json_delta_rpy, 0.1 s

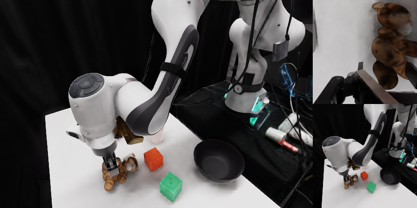R 666 -14 73, 1 -17 -98, 3 98 -17, 64. Camera 690 363 556, -41 -71 -57, -86 51 -3

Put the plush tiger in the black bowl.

{"arm": {"position": {"x": -0.5, "y": -0.5, "z": -2.8}}}
